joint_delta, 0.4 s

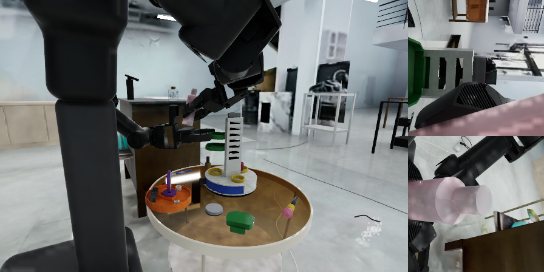R joints -43 -39 64 -103 -33 30 64, 301 32 288, -42 75 -50, 90 29 -32, 38. L joints 2 16 -40 -68 10 -41 -1, 406 -6 215, 80 -59 7, -60 -80 1, 94. Camera -2 -698 377, 44 87 -21, 89 -45 1

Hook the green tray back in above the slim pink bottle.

R504487497496498491505488 L483507479507508502510499
